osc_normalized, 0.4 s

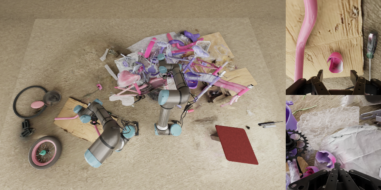R 671 -239 86, -15 -42 -89, -4 90 -42, 0. L 104 546 84, -36 -41 -84, 76 -66 -1, 69. Camera 94 113 1248, 25 -3 -97, -3 -100 2

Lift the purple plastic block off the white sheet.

[0.009, -0.033, -0.006, 0.061, -0.066, -0.095, 0.66, 0.000, 0.000, 0.000, 0.000, 0.000, 0.000, -0.59]
